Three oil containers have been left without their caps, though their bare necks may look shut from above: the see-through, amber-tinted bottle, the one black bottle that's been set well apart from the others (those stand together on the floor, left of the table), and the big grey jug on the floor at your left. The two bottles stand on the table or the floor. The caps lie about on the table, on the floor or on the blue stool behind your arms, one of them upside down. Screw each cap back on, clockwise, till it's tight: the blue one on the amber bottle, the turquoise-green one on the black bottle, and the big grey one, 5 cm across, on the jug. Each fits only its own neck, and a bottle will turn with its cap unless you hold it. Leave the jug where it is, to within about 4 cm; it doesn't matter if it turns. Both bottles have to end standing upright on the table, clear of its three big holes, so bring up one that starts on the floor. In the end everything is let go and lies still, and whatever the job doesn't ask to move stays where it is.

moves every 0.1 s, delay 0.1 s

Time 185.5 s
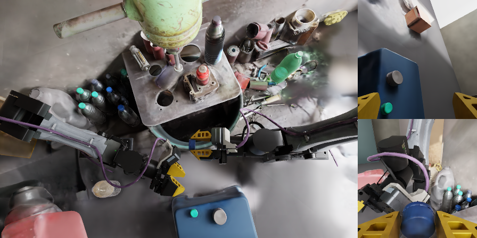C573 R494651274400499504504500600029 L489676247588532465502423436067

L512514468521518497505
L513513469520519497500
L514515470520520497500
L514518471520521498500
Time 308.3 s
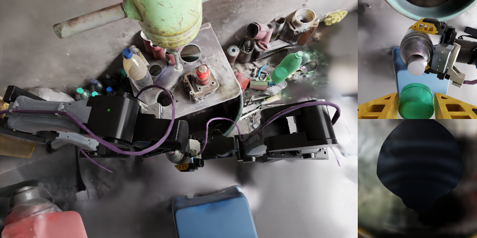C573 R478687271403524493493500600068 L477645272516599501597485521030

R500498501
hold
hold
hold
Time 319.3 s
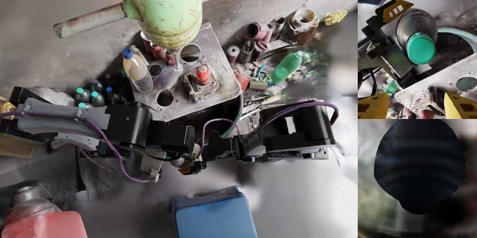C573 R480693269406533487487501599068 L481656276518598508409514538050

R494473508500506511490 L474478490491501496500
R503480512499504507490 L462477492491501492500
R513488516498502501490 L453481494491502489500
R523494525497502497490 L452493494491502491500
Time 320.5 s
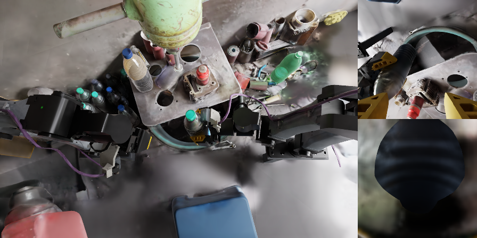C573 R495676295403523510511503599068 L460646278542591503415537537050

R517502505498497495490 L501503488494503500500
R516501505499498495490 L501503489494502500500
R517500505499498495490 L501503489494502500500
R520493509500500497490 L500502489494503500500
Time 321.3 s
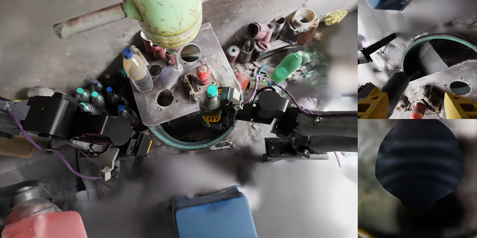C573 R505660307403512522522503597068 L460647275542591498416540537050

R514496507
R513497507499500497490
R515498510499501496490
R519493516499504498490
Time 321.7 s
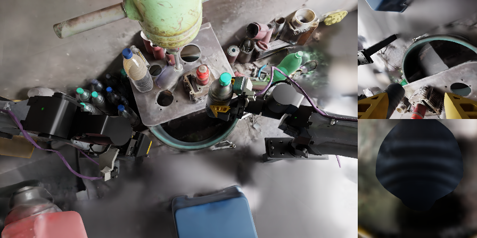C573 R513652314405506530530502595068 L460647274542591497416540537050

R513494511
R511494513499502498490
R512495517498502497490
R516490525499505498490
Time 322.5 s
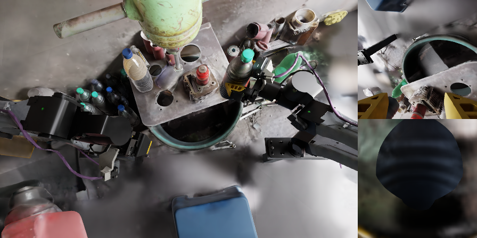C573 R526647329413502550550501587068 L460647274542591497416540537050

R505483529502504500490
R501485530503503499490
R499486533504502499490
R501487542504504498490
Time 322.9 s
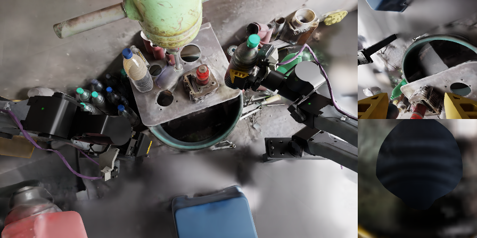C573 R530646339419503559559501581068 L460647274542591497416540537050

R500485534505503498490
R496487534506501498490
R493489537506501498490
R494494546506503497490
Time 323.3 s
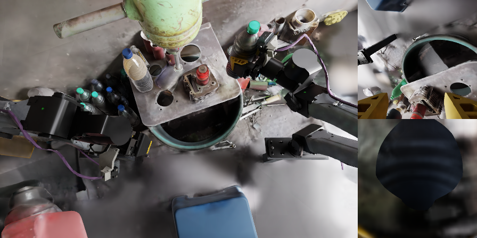C573 R532647350424505565565501576068 L460647274542591497416540537050

R495494535506501498490
R491496534506500498490
R488499537507499498490
R484503543506499498490
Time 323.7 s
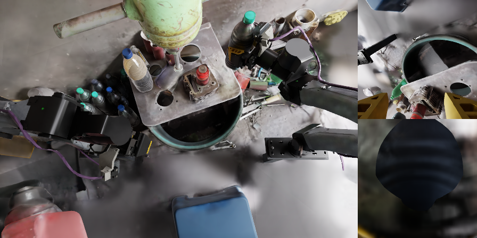C573 R531649359427507568568500573068 L460647274542591497416540537050

R480510541505498499490
R476514537505497500490
R472515534505496500490
R469518528505494501490
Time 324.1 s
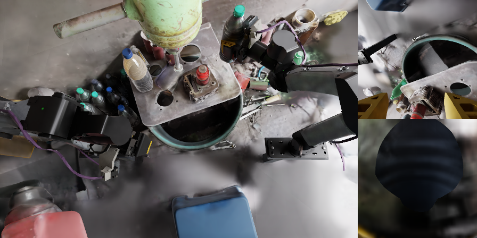C573 R527655370427508568568499573068 L460647274542591497416540537050

R466518521505493501490
R465517515504492502490
R469516510503493501490
R474514508503494501490
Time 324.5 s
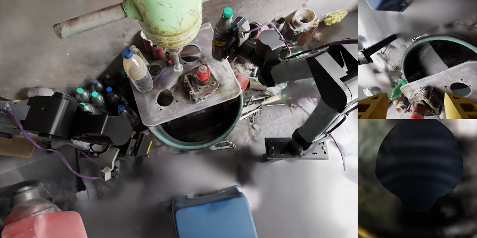C573 R519664378425508566566499575068 L460647274542591497416540537050

R479513506502495501490
R482510505502495501490
R484511504501496501490
R486511503501496501490
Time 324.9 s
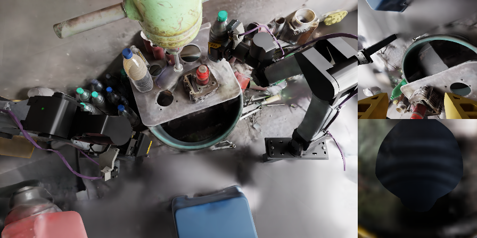C573 R516668378424507565565498576068 L460647274542591497416540537050

R486513503500496500490
R487512503500496500490
R487513502499496500490
R487513502499496499490
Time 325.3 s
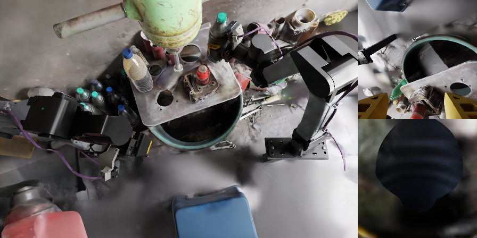C573 R516670379424506565565498576068 L460647274542591497416540537050

R487515502498496499490
R488514502498496499490
R488513502499496499490
R488510502499496499490
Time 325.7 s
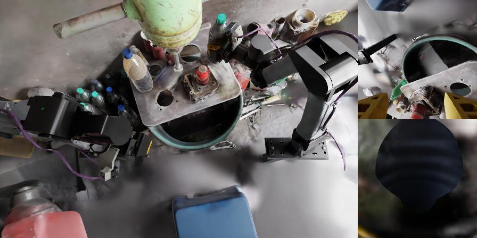C573 R516671379424507565565499576068 L460647274542591497416540537050

R488509502499496500490
R488509502499496500490
R488509502499496500490
R490508500499497499490
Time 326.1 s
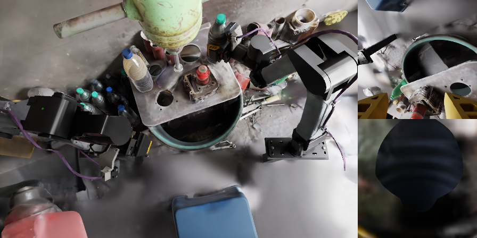C573 R516672379424507564565499576068 L460647274542591497416540537050

R492505498499497499490
R495502498
R497501499
R499503499
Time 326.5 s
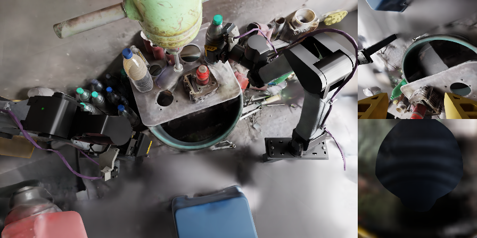C573 R513673380423507563563499578068 L460647274542591497416540537050

R500504499
R500504499
R501503500
R501503500
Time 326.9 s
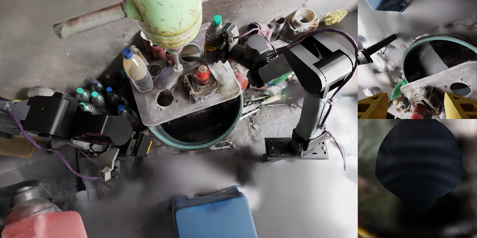C573 R513673379422507562562499578068 L460647274542591497416540537050

R501503500
R501503500
R501503500
R501503500
R501503500499500500526
R501502500500500500526
R501503500499500500517
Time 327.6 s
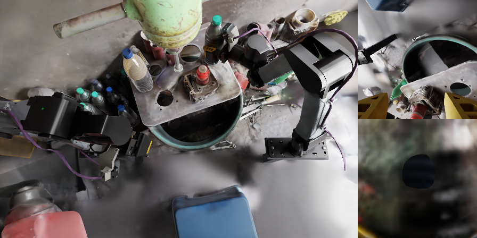C573 R513673379422507562562499578076 L460647274542591497416540537050

R503514498495500497500
R503519497493501496500
R503519497493501496500
R504519495493501496500
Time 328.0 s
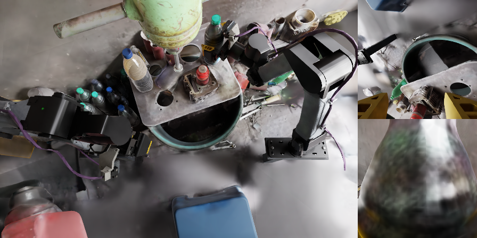C573 R512669380421501562562497579092 L460647274542591497416540537050

R506518493493501497500
R510514489495501497500
R512508487496501498500
R515501484
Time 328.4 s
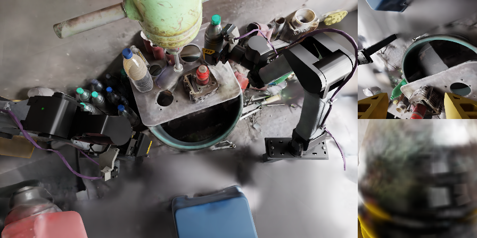C573 R513674378422507562562499579092 L460647274542591497416540537050

R518491483
R521483483
R521481485
R519482487
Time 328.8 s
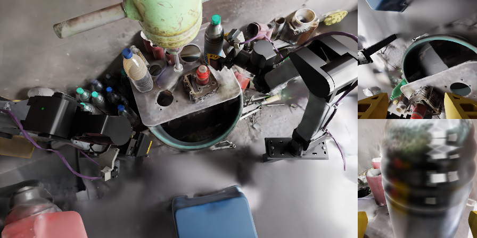C573 R518673373422509562562500578092 L460647274542591497416540537050

R520482484
R523482481
R518487485
R510493491
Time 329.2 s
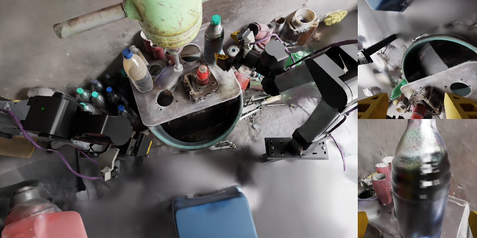C573 R524668370422507562562500578092 L460647274542591497416540537050

R504502495
R503507495497499498500
R503505496498500498500
R503503497
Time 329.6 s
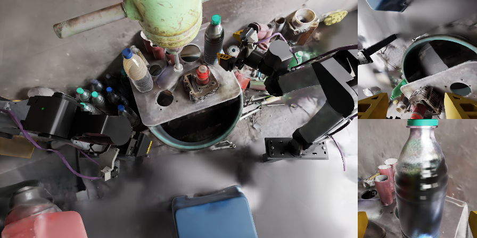C573 R526666368422507562562500579092 L460647274542591497416540537050

R502498499
R502497500
R501497500
hold
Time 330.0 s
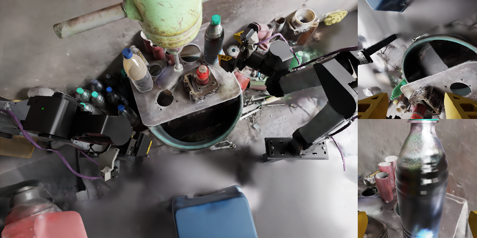C573 R526667367422508562562500579092 L460647274542591497416540537050

hold
hold
hold
hold
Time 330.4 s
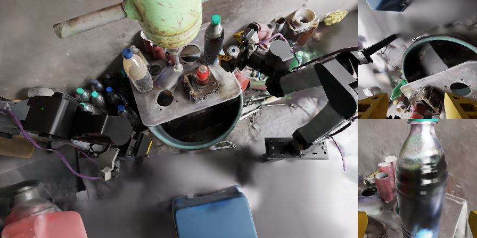C573 R526667367422508562562499579092 L460647274542591497416540537050

hold
hold
hold
hold
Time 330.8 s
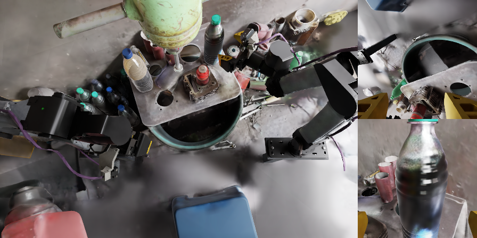C573 R526667367422508562562499579092 L460647274542591497416540537050

hold
hold
hold
hold
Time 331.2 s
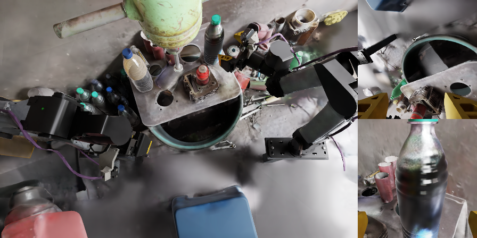C573 R526667367422508562562499579092 L460647274542591497416540537050

done
